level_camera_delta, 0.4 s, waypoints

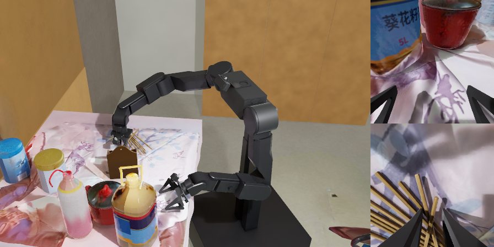R -331 1249 1621, 0 100 -2, -98 0 20, 27. L -90 1207 1181, -88 38 -29, -31 -1 95, 99. Base. Camera 1270, 0 56 83, 100 0 0

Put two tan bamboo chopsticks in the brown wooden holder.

R502503499501499499502 L500500500500500500500 B500500500
